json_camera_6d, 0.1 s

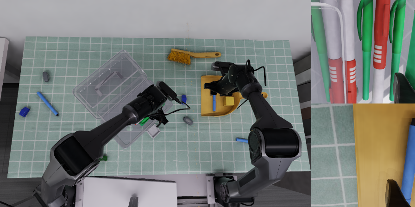R 256 -46 873, -7 22 97, 99 9 5, 36. L -13 36 814, -4 24 97, 69 71 -15, 11. Camera 868, 6 -21 -98
{"right": {"position": [0.256, -0.046, 0.873], "rotation": [0.080, -0.970, 0.230, 0.995, 0.093, 0.046], "gripper": 0.036}, "left": {"position": [-0.013, 0.036, 0.814], "rotation": [0.725, -0.661, 0.193, 0.687, 0.711, -0.150], "gripper": 0.011}}

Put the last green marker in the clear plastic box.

{"right": {"position": [0.253, -0.039, 0.885], "rotation": [0.074, -0.967, 0.243, 0.995, 0.088, 0.046], "gripper": 0.036}, "left": {"position": [-0.012, 0.039, 0.827], "rotation": [0.723, -0.661, 0.201, 0.690, 0.709, -0.149], "gripper": 0.000}}
